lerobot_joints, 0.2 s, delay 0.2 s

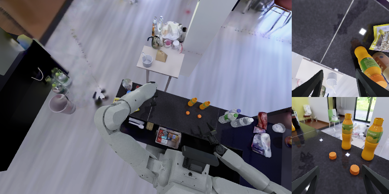R joints -45 -85 86 141 -58 12 -22, 401 -143 116, 75 64 -17, 65 -76 1, 72. L joints -22 144 3 -115 16 -30 43, 486 340 185, 0 0 -100, -47 88 0, 55. Camera 117 264 1340, 29 9 -95, 30 -95 0
{"right_j1.pos": -45.0, "right_j2.pos": -85.0, "right_j3.pos": 85.7, "right_j4.pos": 141.2, "right_j5.pos": -57.9, "right_j6.pos": 11.5, "right_j7.pos": -21.8, "right_grip.pos": 80, "left_j1.pos": -22.0, "left_j2.pos": 143.9, "left_j3.pos": 3.0, "left_j4.pos": -114.5, "left_j5.pos": 15.5, "left_j6.pos": -30.0, "left_j7.pos": 43.4, "left_grip.pos": 61}

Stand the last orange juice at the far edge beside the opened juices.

{"right_j1.pos": -45.0, "right_j2.pos": -85.0, "right_j3.pos": 85.7, "right_j4.pos": 141.2, "right_j5.pos": -57.9, "right_j6.pos": 11.5, "right_j7.pos": -21.8, "right_grip.pos": 80, "left_j1.pos": -17.7, "left_j2.pos": 140.2, "left_j3.pos": -2.0, "left_j4.pos": -111.8, "left_j5.pos": 12.3, "left_j6.pos": -35.4, "left_j7.pos": 44.1, "left_grip.pos": 62}
